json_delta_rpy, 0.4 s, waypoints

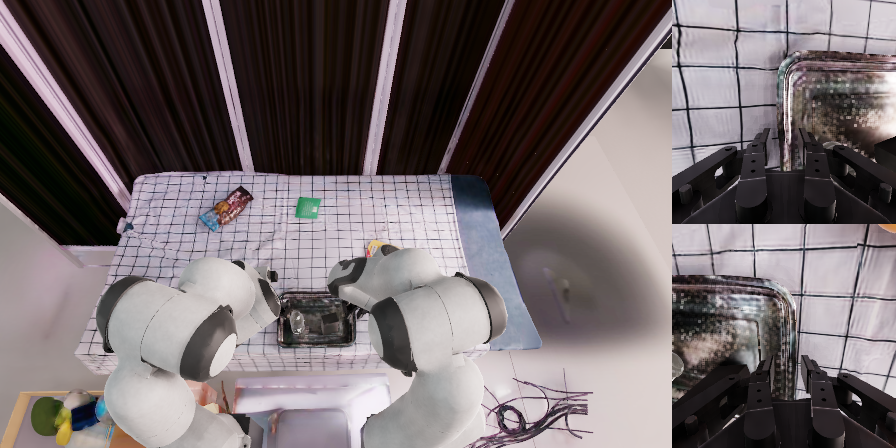R 355 -138 34, -15 25 -96, 3 -97 -26, 28. L 351 106 32, 1 -25 -97, 3 -97 25, 28. Camera -90 -43 1237, 55 -3 -84, -1 -100 3

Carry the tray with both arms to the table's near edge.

{"right": {"position": {"x": 4.5, "y": -34.0, "z": 82.5}, "rotation": {"roll": 0.1, "pitch": -2.2, "yaw": -0.4}}, "left": {"position": {"x": 1.2, "y": 32.4, "z": 81.9}, "rotation": {"roll": -0.3, "pitch": 0.3, "yaw": 0.0}}}
